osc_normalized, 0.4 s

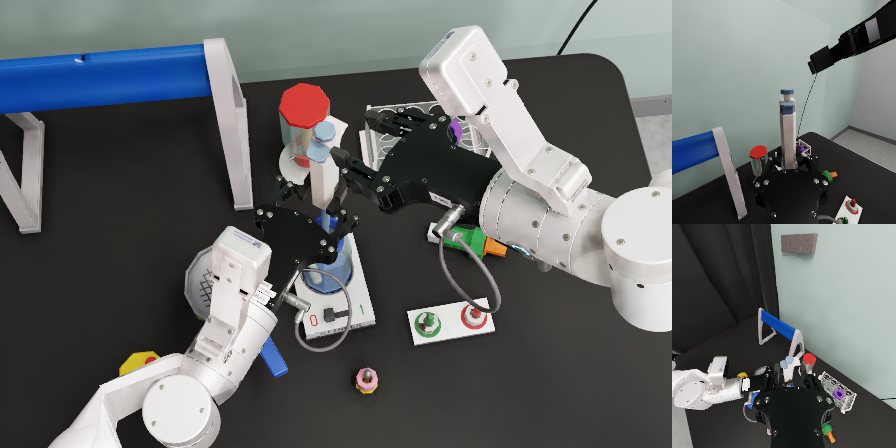R 504 -79 411, 65 64 -42, 70 -71 0, 38. L 534 -45 264, 82 -58 0, -58 -82 -1, 26. Camera 179 -19 1007, 39 -4 -92, -11 -99 0

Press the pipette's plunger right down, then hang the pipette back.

[0.142, 0.125, -0.033, 0.000, 0.000, 0.000, 1.00, 0.000, 0.000, 0.000, 0.000, 0.000, 0.000, 0.67]
